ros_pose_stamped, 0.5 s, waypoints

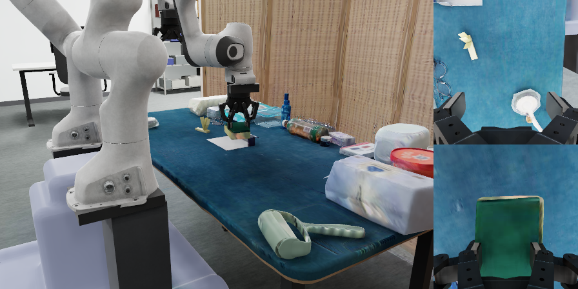R 415 -109 92, 0 0 -100, -95 30 0, 44. L 335 250 319, -1 0 -100, -100 3 1, 85. Camera -219 -1110 411, 46 84 -30, 87 -48 -1
right_pose: {position: {x: 0.4151, y: -0.1089, z: 0.0919}, orientation: {x: -0.590, y: 0.807, z: -0.001, w: 0.002}}
right_gripper: {position: 0.0437}
left_pose: {position: {x: 0.3346, y: 0.2495, z: 0.3186}, orientation: {x: 0.698, y: -0.716, z: -0.003, w: 0.001}}
left_gripper: {position: 0.0850}

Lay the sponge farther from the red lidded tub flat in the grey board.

right_pose: {position: {x: 0.4455, y: -0.0020, z: 0.0835}, orientation: {x: -0.698, y: 0.717, z: 0.000, w: 0.003}}
right_gripper: {position: 0.0038}
